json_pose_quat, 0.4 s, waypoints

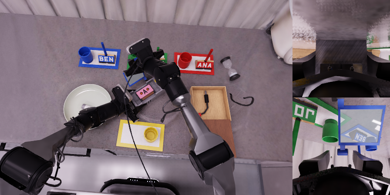R 552 30 129, 62 48 -63, -61 79 0, 51. L 422 18 25, 54 -69 -49, 78 62 -1, 70. Camera 152 -26 762, 35 1 -94, 5 -100 1
{"right": {"position": [0.552, 0.030, 0.129], "rotation": [0.409, -0.293, 0.853, 0.138], "gripper": 0.051}, "left": {"position": [0.422, 0.018, 0.025], "rotation": [0.453, 0.373, 0.778, -0.224], "gripper": 0.070}}

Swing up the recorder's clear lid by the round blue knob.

{"right": {"position": [0.550, 0.030, 0.124], "rotation": [0.399, -0.295, 0.857, 0.138], "gripper": 0.052}, "left": {"position": [0.423, 0.017, 0.025], "rotation": [0.456, 0.375, 0.776, -0.221], "gripper": 0.086}}
